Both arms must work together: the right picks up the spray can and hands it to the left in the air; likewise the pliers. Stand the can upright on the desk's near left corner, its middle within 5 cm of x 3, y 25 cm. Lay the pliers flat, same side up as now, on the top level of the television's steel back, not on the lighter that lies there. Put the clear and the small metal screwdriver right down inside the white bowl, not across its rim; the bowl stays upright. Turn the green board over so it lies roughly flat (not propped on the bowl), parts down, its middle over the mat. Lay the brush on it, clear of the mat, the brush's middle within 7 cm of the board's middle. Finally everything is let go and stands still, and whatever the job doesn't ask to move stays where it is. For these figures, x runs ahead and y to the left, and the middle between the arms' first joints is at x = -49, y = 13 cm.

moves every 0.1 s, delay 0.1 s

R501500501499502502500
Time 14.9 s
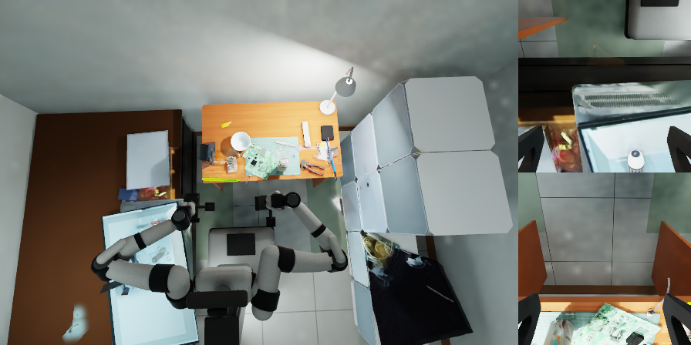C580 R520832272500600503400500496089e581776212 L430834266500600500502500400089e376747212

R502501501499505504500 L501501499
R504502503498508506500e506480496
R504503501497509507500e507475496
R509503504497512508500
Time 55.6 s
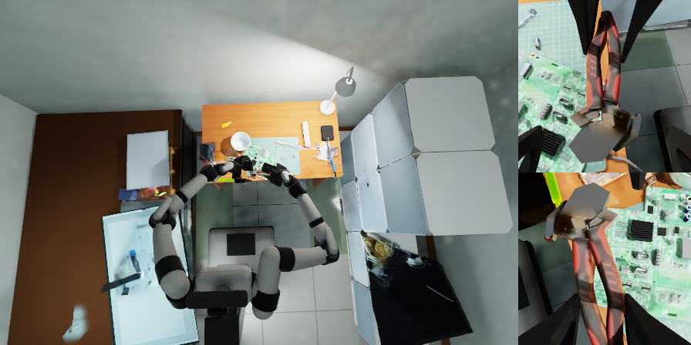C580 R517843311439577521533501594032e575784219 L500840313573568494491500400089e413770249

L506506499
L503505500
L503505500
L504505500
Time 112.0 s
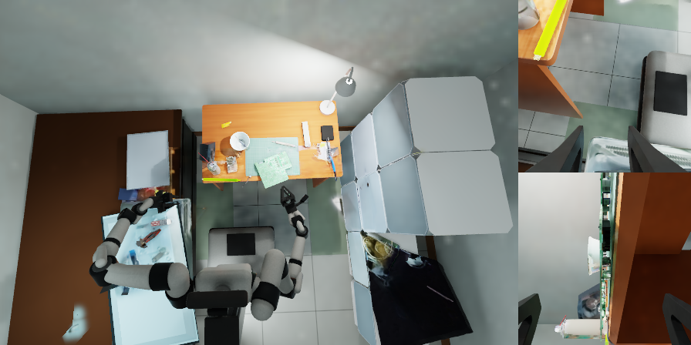C580 R539864297463500593501600500089e540826177 L409843280572568513517500401031e375749209

L525501526500508500500
L527501526500507500500
L527501525500507500500
L526501525500507500500
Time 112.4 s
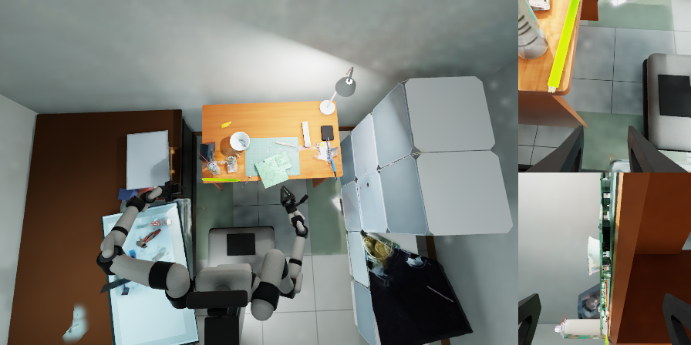C580 R539864297463500593501600500089e540826177 L418843290573568506508501400031e378754218

L526502525499507500500
L526503525499507500500
L525509524500506499500
L522514520500504499500
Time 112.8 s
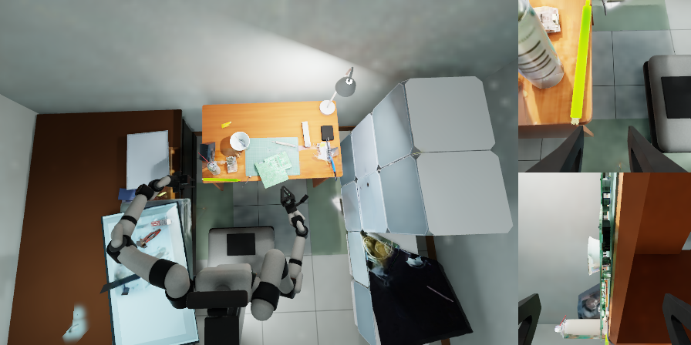C580 R539864297463500593501600500089e540826177 L427843302573568501499502400031e383760226

L516514510499503500500
L512516505498502500500
L507515507
L506514506
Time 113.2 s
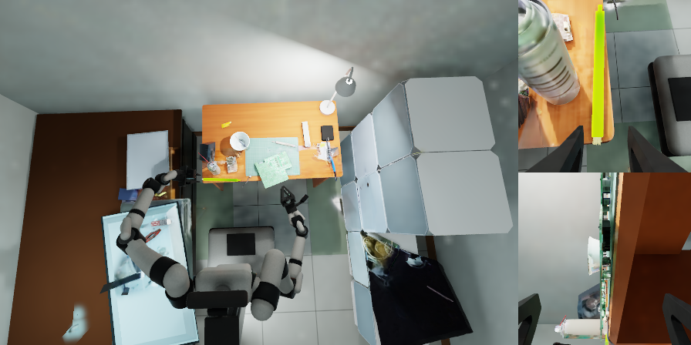C580 R539864297463500593501600500089e540826177 L431848307573569500498502400031e387766232

L508513502
L507511502
L505508501
L504507500
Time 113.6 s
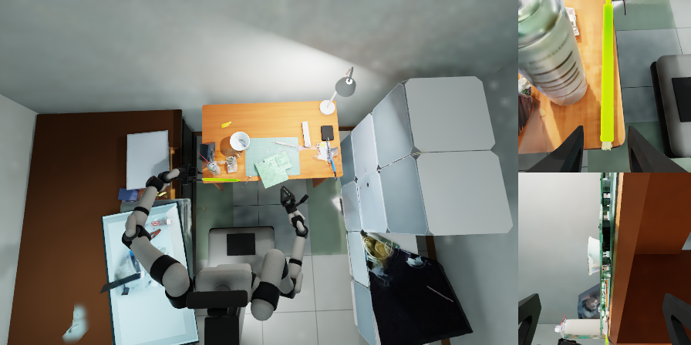C580 R539864297463500593501600500089e540826177 L432851309573569499498501400031e389769234

L504506500
L504507500
L504507500
L504507500
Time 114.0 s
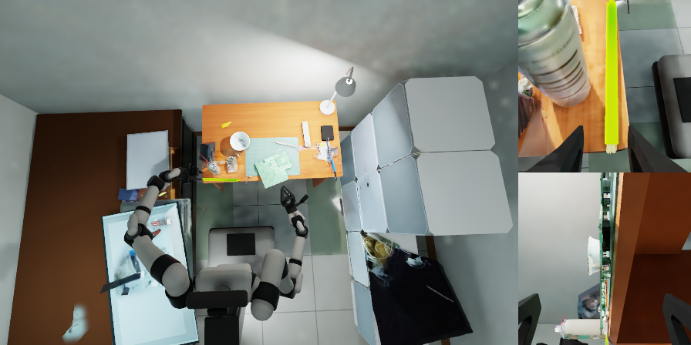C580 R539864297463500593501600500089e540826177 L433853310573569499498501400031e391770235

L504506499
L503504498
L502503498
L501502498
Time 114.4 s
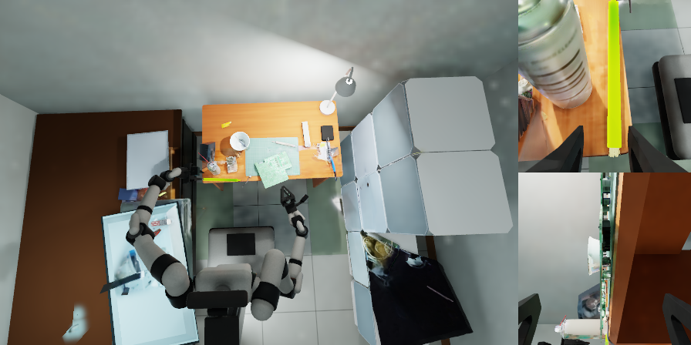C580 R539864297463500593501600500089e540826177 L434854310573569499498501400031e392771236

L501502497
L502502498
L501502499
hold
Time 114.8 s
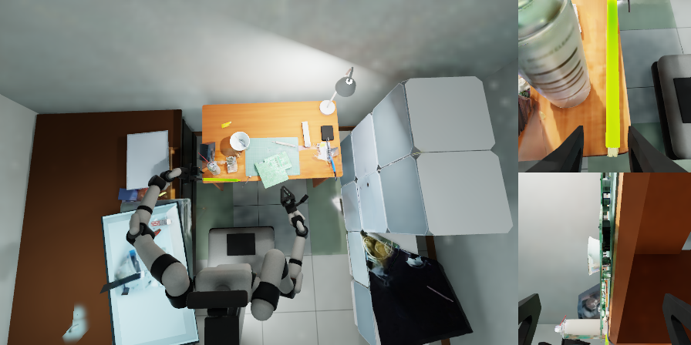C580 R539864297463500593501600500089e540826177 L434854310573568498497500400031e392772236

hold
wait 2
L501505497
L503510495
L508519494
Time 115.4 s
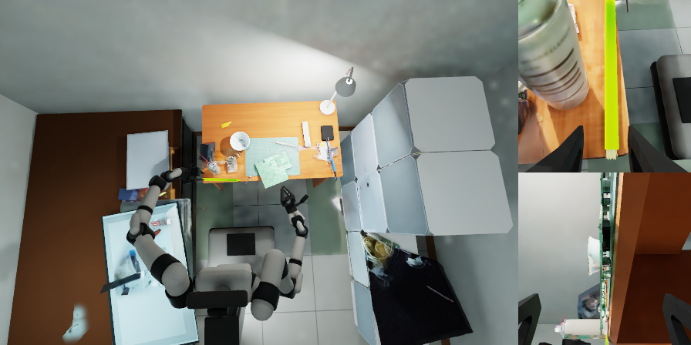C580 R539864297463500593501600500089e540826177 L434856309573568497497500400031e392773236

L512526496
L512522498
L510515500
L505507503
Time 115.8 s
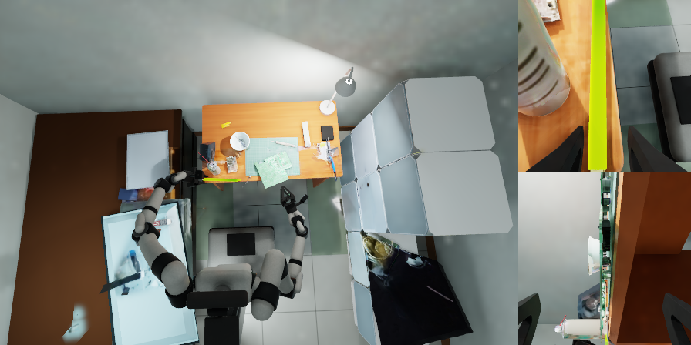C580 R539864297463500593501600500089e540826177 L438865306573569496496499400031e395778237

L503504504
L502503503501500500475
L501501502501500499475
L501500501501499499488
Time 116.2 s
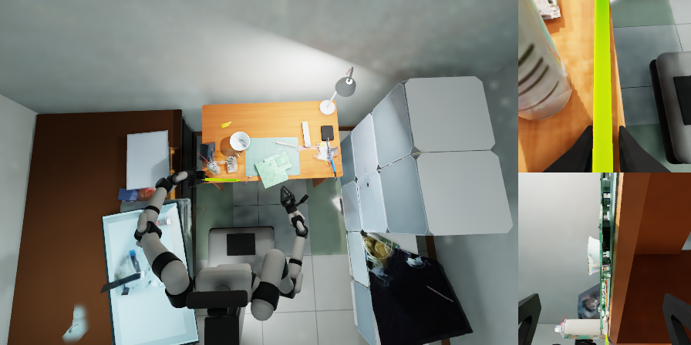C580 R539864297463500593501600500089e540826177 L438866308573568497496500400012e396779237

L501500501500499500495
L500500501500499500495
L500500501500499500495
L500496500
L500493498
L498486495
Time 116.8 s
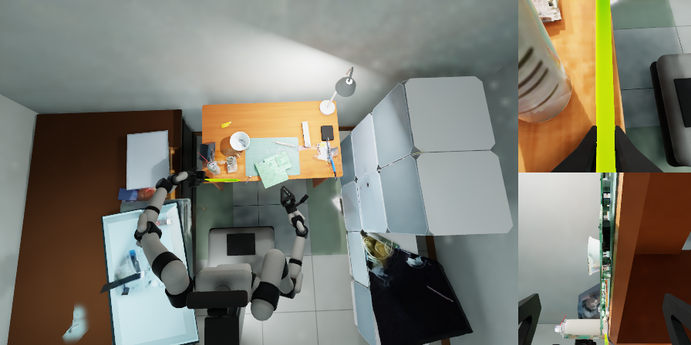C580 R539864297463500593501600500089e540826177 L439866306573568496496499400012e395778236

L496478497
L496479500
L496484501
L498492500
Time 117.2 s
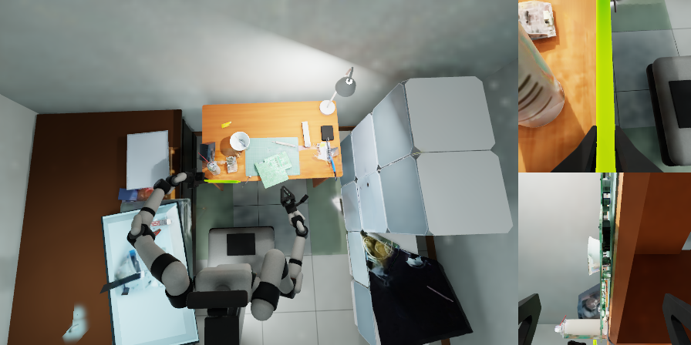C580 R539864297463500593501600500089e540826177 L439859304573568497496500400012e391774234

L498497501
L499498503
L499498503
L499498503
L500498502
L500498502
L499498502
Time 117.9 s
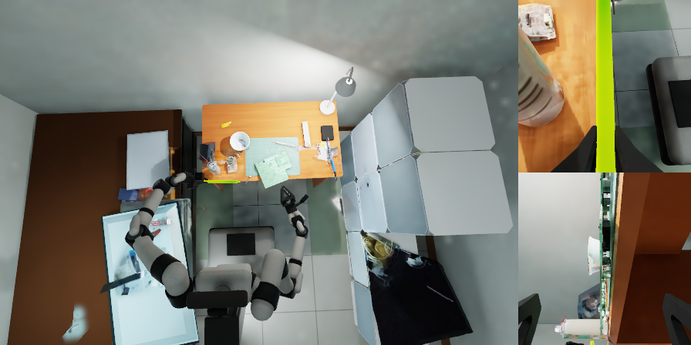C580 R539864297463500593501600500089e540826177 L439858304573568497497500400012e390772234

hold
hold
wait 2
L501498495
L503497489
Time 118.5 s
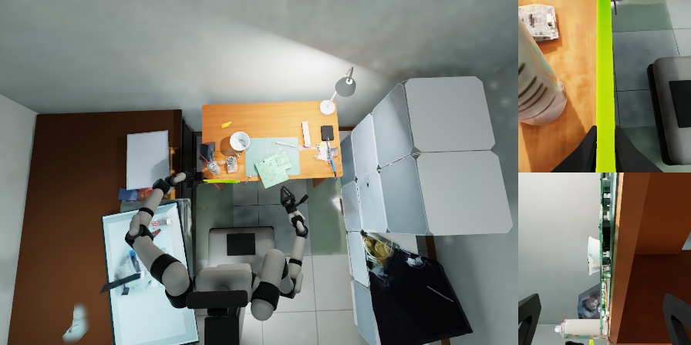C580 R539864297463500593501600500089e540826177 L439858304573568498497500400012e389771233

L507494478
L510491471
L518490476
L524491485
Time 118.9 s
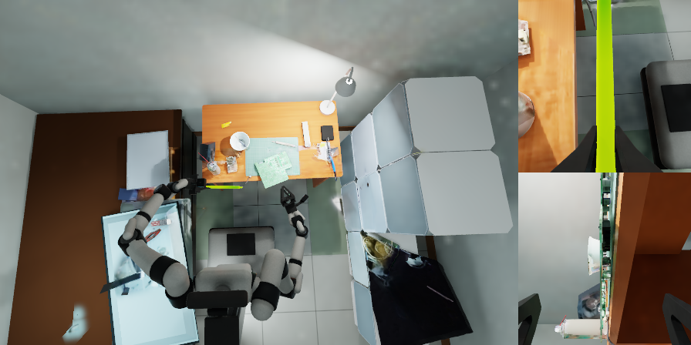C580 R539864297463500593501600500089e540826177 L443856294573569498497499400012e386767230

L532493494
L537495498
L540496501
L542495499
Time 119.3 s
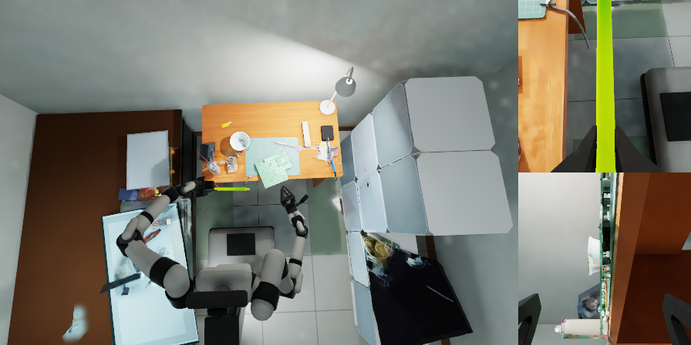C580 R539864297463500593501600500089e540826177 L455854293572569499498500400012e387765231

L542495501
L540497502
L540498504500499499490
L541497505500498499490
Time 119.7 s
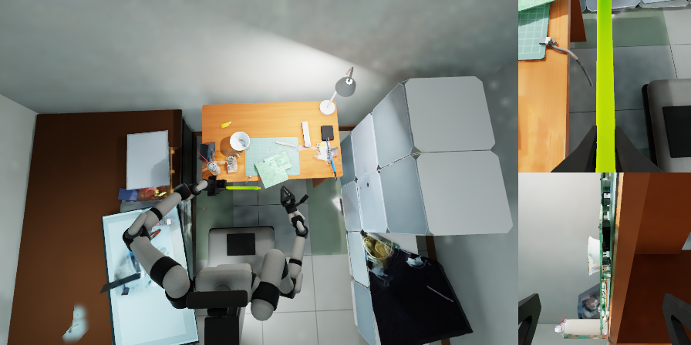C580 R539864297463500593501600500089e540826177 L470853295572569500500500400012e392767235

L540498508500496499490
L539498511500495499490
L538499515500494499490
L538500516500493499490
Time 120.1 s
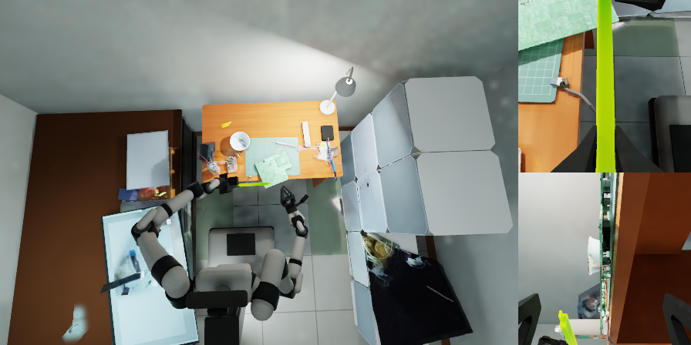C580 R539864297463500593501600500089e540826177 L485851300572569506507501400012e399771240

L535504516500492499490
L535504516499492499490
L536503517499491499490
L536502516500491498490
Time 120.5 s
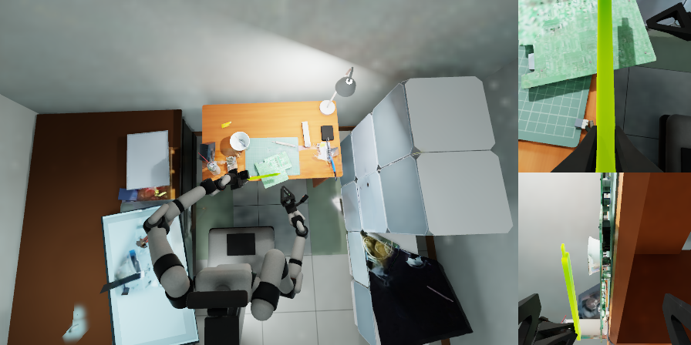C580 R539864297463500593501600500089e540826177 L496853309570569515521501402012e408776245

L537503515500492498490
L536504516499492499490
L530510512499493499490
L525516507500496498490
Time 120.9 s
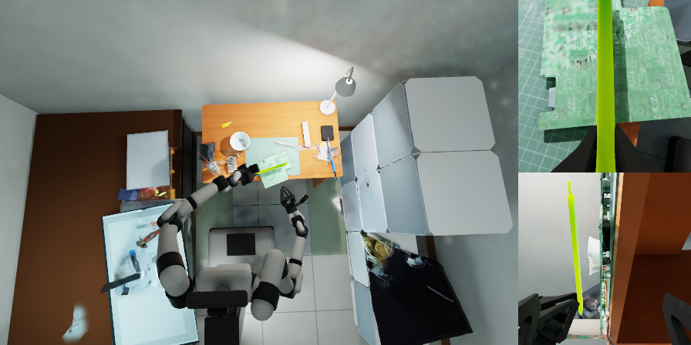C580 R539864297463500593501600500089e540826177 L508854316569568524533501405012e419781248

L513519500
L505517498
L503510499
L505506498
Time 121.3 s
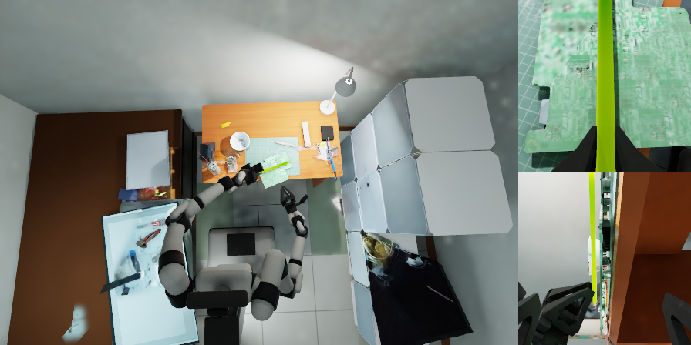C580 R539864297463500593501600500089e540826177 L510861317568569526535501406012e424785248

L507501497500501499519
L505500498499501499519
L504500498499501499516
L504500498
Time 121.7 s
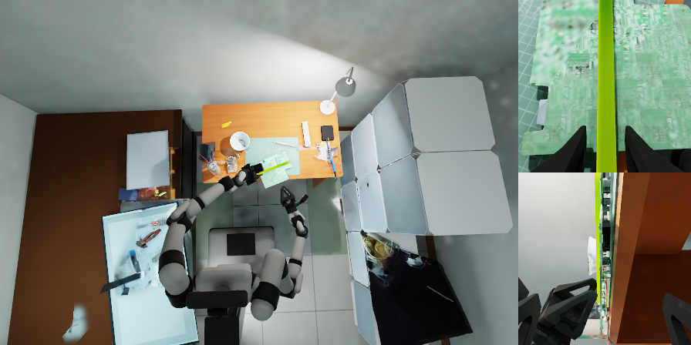C580 R539864297463500593501600500089e540826177 L510861317568569526535501406029e425786248

L504501497
L503501497
L501501499
L500496500
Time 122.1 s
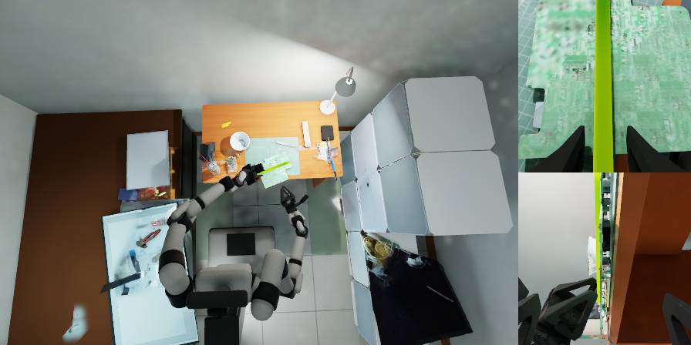C580 R539864297463500593501600500089e540826177 L511862317568568525534500406029e425786248

L501490500
L498481500500500500540
L495472500501499500540
L489469501501499501540
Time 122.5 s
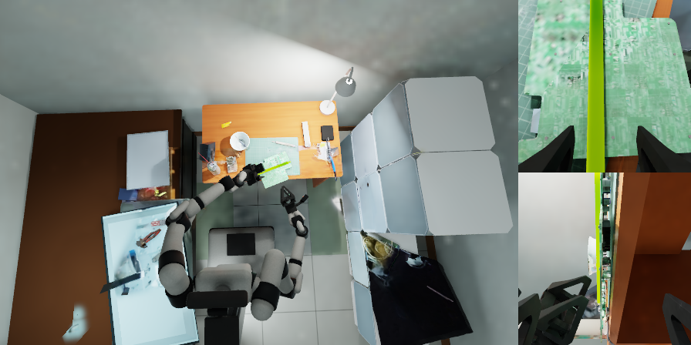C580 R539864297463500593501600500089e540826177 L512855316570567524534498406063e422783248

L486470500501499502527
L485471501501499502515
L486471501501499501505
L488479500
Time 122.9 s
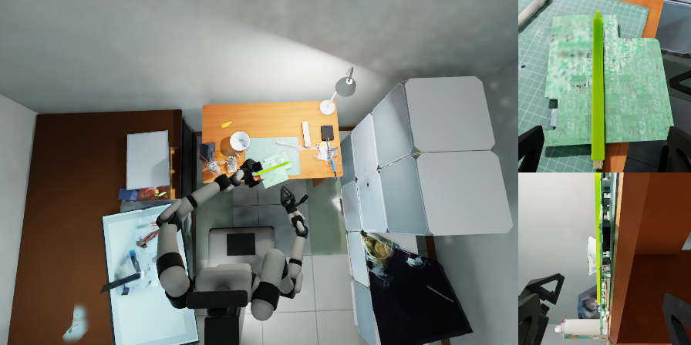C580 R539864297463500593501600500089e540826177 L509843314570568524533498406089e416777248

L490486501
L494493502
L496497502
L498499502
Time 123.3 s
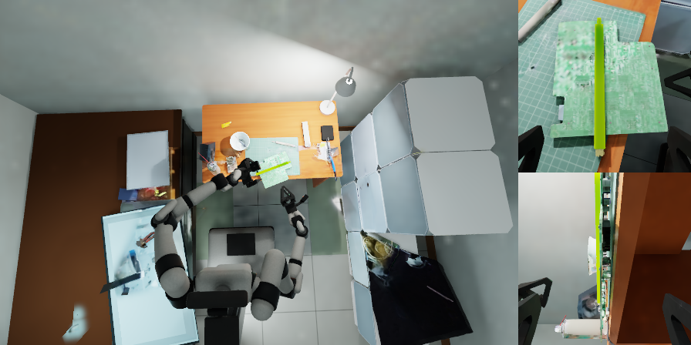C580 R539864297463500593501600500089e540826177 L507840314569568524534499406089e413774248

L498499502
L498499502
L498499502
L498499501
hold
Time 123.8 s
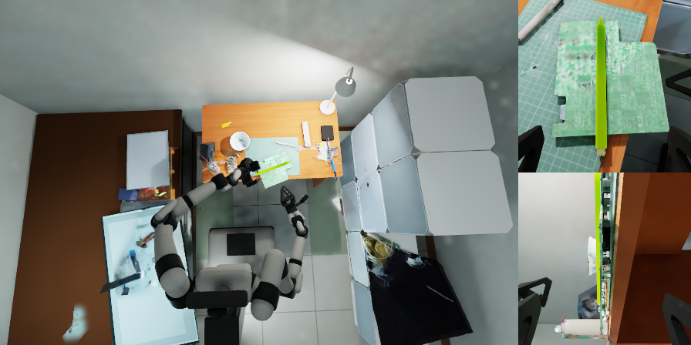C580 R539864297463500593501600500089e540826177 L507839315569568525534499406089e413774248

hold
hold
hold
hold
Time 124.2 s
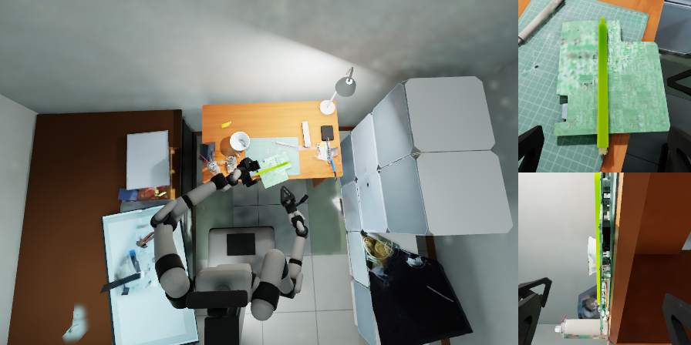C580 R539864297463500593501600500089e540826177 L506839315569568525534499406089e413774248

hold
hold
hold
hold
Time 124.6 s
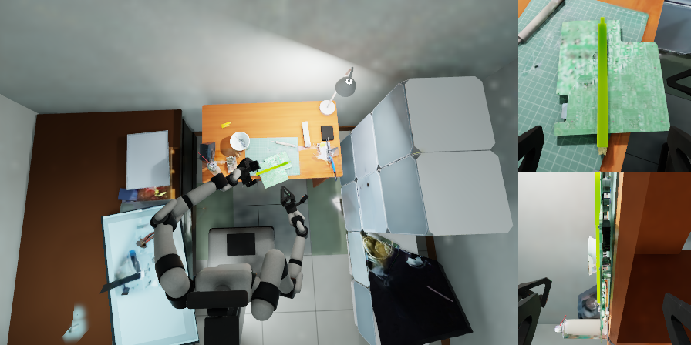C580 R539864297463500593501600500089e540826177 L506839315569568525535499406089e413774248

hold
hold
hold
hold
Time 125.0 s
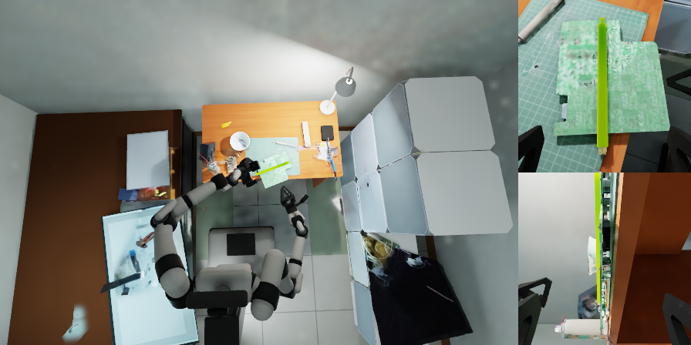C580 R539864297463500593501600500089e540826177 L506839315569568525534499406089e413774248

hold
hold
hold
hold
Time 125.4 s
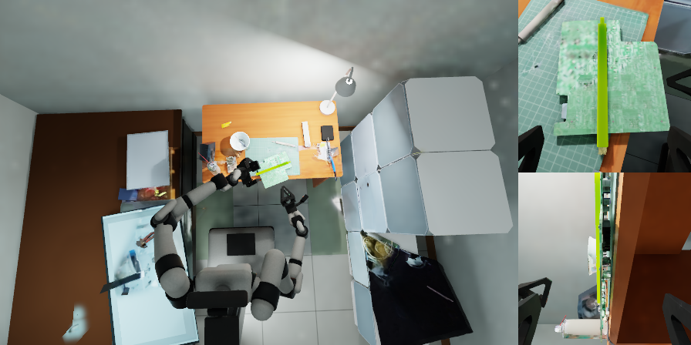C580 R539864297463500593501600500089e540826177 L506839315569568525534499406089e413774248

done
